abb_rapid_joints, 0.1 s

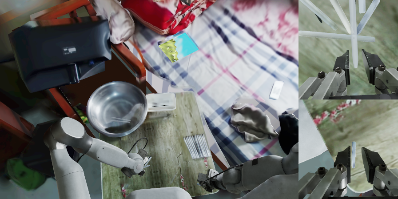R joints 64 34 -166 131 58 -8 9, 173 -270 84, 8 21 -97, 93 -36 -1, 19. L joints -26 -72 111 -112 -133 14 -42, 261 71 19, 0 0 -100, -64 -77 0, 18. Camera 75 16 1336, 44 -3 -90, -6 -100 0
T_ROB_R: MoveAbsJ [64.0,34.0,-166.2,130.7,57.6,-8.5,9.2], vmax, fine, tool0;
T_ROB_R: g_MoveTo 19.0;
T_ROB_L: MoveAbsJ [-26.0,-71.6,110.7,-112.2,-132.9,14.3,-41.8], vmax, fine, tool0;
T_ROB_L: g_MoveTo 18.2;

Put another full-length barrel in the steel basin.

T_ROB_R: g_MoveTo 19.4;
T_ROB_L: MoveAbsJ [-25.2,-71.8,110.7,-111.4,-132.6,14.1,-41.6], vmax, fine, tool0;
T_ROB_L: g_MoveTo 16.2;
